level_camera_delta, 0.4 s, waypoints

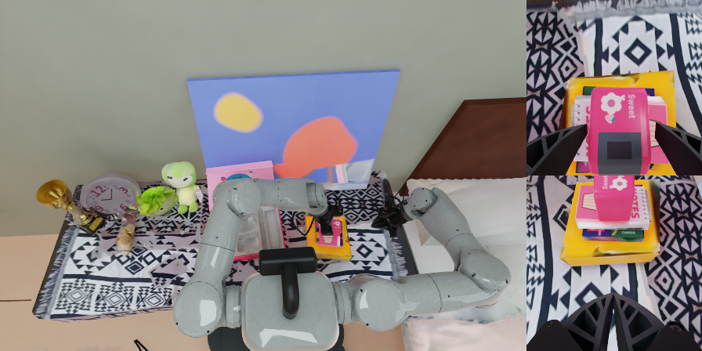R 425 1140 484, -48 88 3, 6 0 100, 0. L 251 1150 494, 42 91 -3, -8 0 -100, 73. Camera 1303, -2 84 54, 100 2 0

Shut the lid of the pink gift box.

R500500500500500500500 L499462501500500500501
